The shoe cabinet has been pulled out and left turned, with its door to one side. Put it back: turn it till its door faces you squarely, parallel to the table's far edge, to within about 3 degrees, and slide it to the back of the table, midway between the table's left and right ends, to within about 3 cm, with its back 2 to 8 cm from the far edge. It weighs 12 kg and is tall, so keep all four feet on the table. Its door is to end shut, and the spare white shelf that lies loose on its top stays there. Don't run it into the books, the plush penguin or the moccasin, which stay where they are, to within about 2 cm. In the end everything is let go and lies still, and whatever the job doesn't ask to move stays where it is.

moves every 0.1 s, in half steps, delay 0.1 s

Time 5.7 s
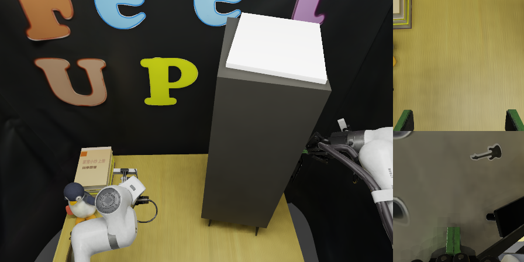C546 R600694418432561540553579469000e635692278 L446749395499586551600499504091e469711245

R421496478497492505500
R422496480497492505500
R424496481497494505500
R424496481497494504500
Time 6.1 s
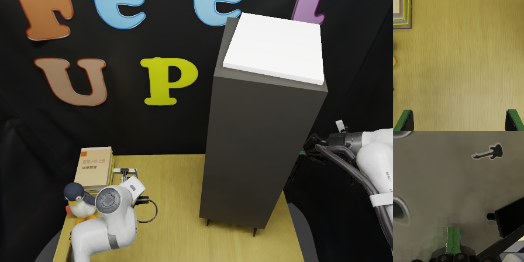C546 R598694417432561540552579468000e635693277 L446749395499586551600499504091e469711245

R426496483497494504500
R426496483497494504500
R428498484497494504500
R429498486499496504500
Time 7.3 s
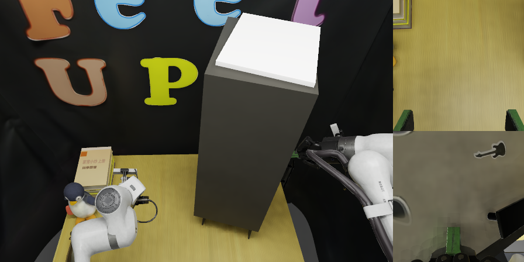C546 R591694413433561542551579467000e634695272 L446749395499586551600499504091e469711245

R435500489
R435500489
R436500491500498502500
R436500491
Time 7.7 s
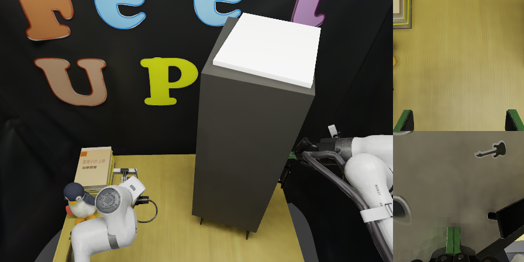C546 R589694412433561543551579466000e634696271 L446749395499586551600499504091e469711245

R438500492
R438500492497498504500
R436500491
R436500491
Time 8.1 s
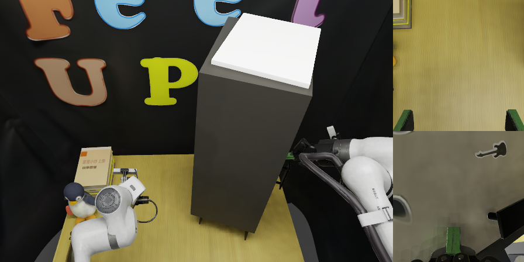C546 R587694411434561545550580465000e633697269 L446749395499586551600499504091e469711245

R434500491498498502500
R433500491
R433500491
R434500493
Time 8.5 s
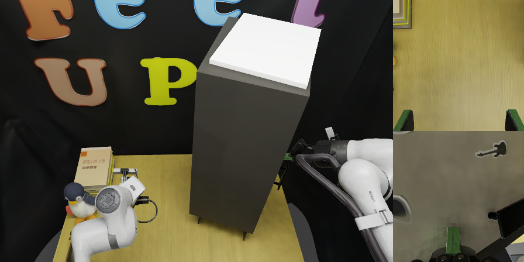C546 R585694410435561545549579464000e633697268 L446749395499586551600499504091e469711245

R436500493497498504500
R438500496
R438500496
R438500496498498502500
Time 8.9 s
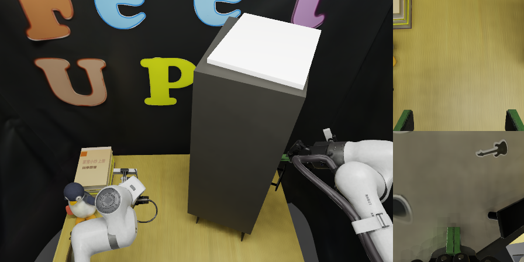C546 R582694409435561546549579464000e632698267 L446749395499586551600499504091e469711245

R440500496
R440502496
R439502498500498502500
R441502498
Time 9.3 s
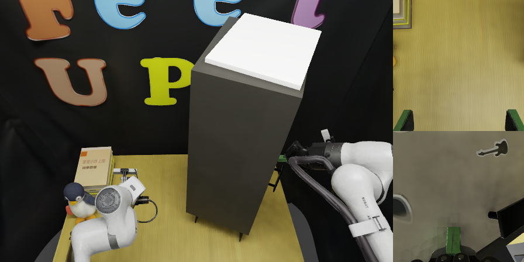C546 R580694408436561547548579463000e632698266 L446749395499586551600499504091e469711245

R439502498498500502500
R439502498
R441502498
R441502498
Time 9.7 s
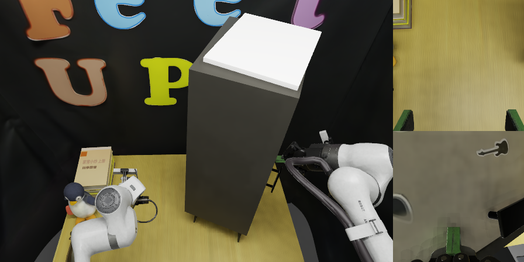C546 R578694407437561548548579462000e631699265 L446749395499586551600499504091e469711245

R441502498498498502500
R441502500
R439502500500498502500
R439502500
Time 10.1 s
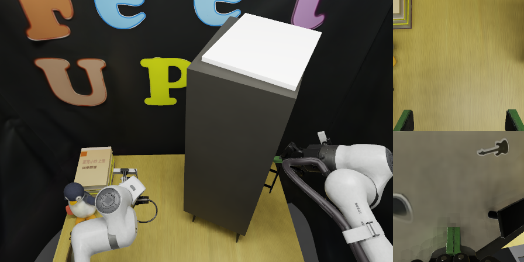C546 R576694406438561549547579462000e630700264 L446749395499586551600499504091e469711245

R441502500500500502500
R441502500
R443502501
R444502503498500502500
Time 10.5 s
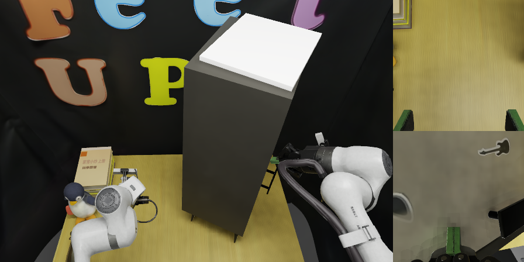C546 R573694405438561550547580461000e630700263 L446749395499586551600499504091e469711245

R442502503
R442502503
R440502502
R442502503498498502500
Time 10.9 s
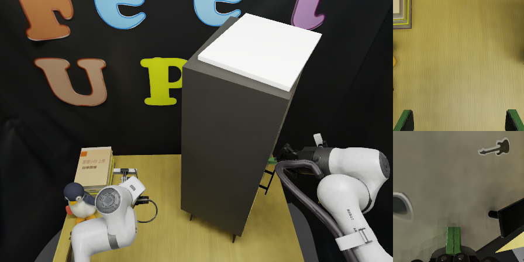C546 R572693405439561551546580461000e629701263 L446749395499586551600499504091e469711245

R442502505
R442502505498500502500
R444502505
R446504505
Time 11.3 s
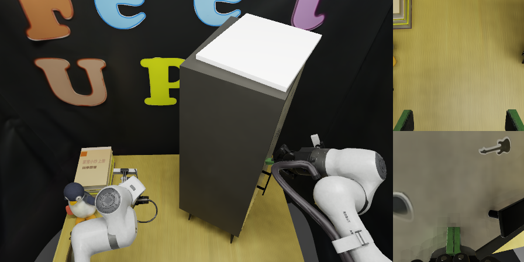C546 R569693404439561551545579460000e628701262 L446749395499586551600499504091e469711245

R445504507500500502500
R445504507
R445504507
R445504507498500500500
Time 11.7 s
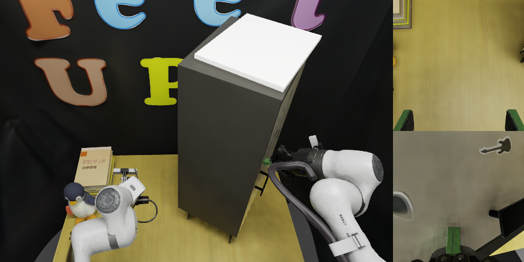C546 R567693403440560552545580459000e628702261 L446749395499586551600499504091e469711245

R447504508
R457504510
R469504510498500500500
R477504512
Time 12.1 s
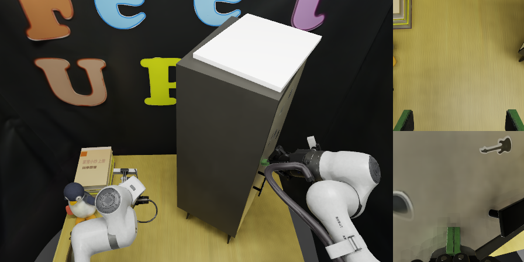C546 R566693403441560553544580459000e627702261 L446749395499586551600499504091e469711245

R477504512
R484506511498500498500
R490506510
R496506511498502498500
R496506511
R496506511
R496506511
R496506511
R496506511
R496506511
R496506511
R496506511
R496506511
R496506511
R496506511
R496506511
R496506511
R487502505
R476498499500504498500
R467498502
R457496502500500500500
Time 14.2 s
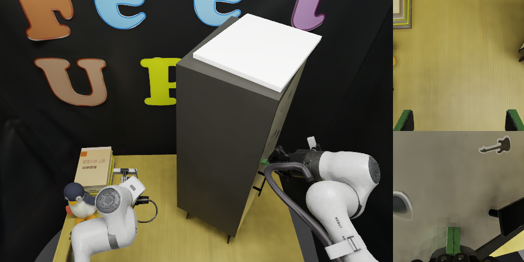C546 R566693403442560554543580458000e626702260 L446749395499586551600499504091e469711245

R453496501
R447496502
R445496501
R443496501
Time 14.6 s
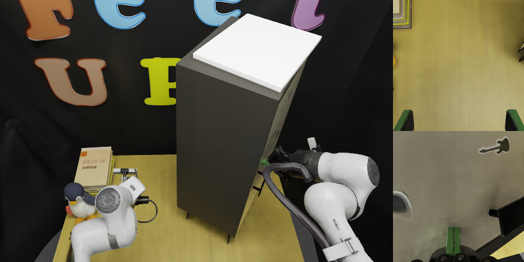C546 R565693403442560555543580458000e625703260 L446749395499586551600499504091e469711245

R445496501
R445496501498496500500
R444496503
R442496503498498500500
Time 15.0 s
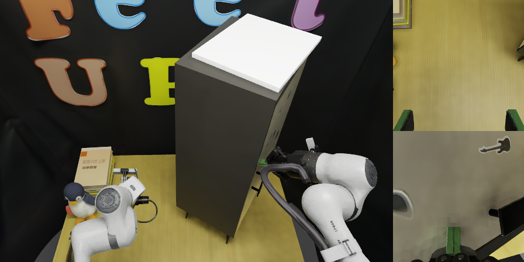C546 R564693402443560555543580457000e625703260 L446749395499586551600499504091e469711245

R440496502
R440496504
R442498505498498500500
R500500500500500500500
